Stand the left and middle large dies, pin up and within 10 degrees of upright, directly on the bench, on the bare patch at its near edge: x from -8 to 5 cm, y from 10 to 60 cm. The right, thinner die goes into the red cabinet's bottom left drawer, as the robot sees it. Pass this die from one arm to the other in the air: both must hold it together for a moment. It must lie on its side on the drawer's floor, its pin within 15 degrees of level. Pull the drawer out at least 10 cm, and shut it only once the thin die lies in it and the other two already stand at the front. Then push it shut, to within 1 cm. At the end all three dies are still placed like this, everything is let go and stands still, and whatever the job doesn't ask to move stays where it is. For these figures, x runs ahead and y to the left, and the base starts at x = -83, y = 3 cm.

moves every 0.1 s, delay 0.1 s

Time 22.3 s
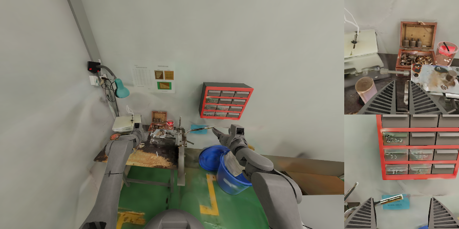C533 R583609378512531594599500488099e553605219 L444640399501558582600499500021e437607251 E500533

B521496500
B522496500
B522496500
B522496499
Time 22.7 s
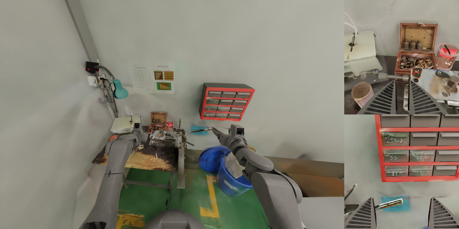C533 R584613381511531594599500489099e555609222 L445644401500558582600499501021e439611253 E500533

B522495500
B521495500
B521495500
B521496500
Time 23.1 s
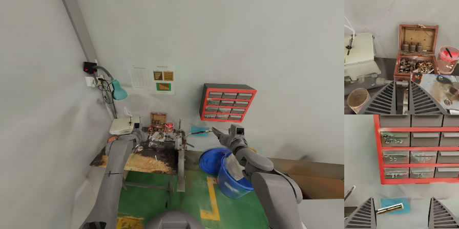C532 R583605381511531594599500488099e554602222 L444636402500558582600499500021e438603254 E500533

B521496500
B521496500
B521496500
B521495500
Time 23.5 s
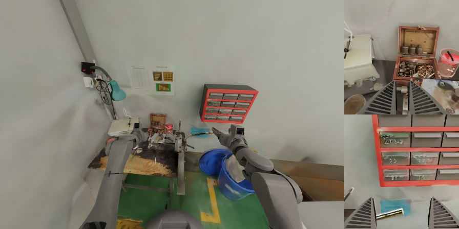C533 R584610378512531594599500487099e553607220 L445641401501558582600499499021e437609253 E500533

B521495500
B521495500
B522495500
B522496500
